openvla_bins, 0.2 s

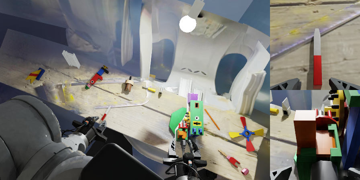R 177 201 871, 6 -64 77, 100 6 -2, 54. L -145 128 966, 35 -34 87, 88 44 -18, 27. Camera 972, 0 -33 -94

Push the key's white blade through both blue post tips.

129 125 131 128 128 128 176 129 126 132 128 128 128 84
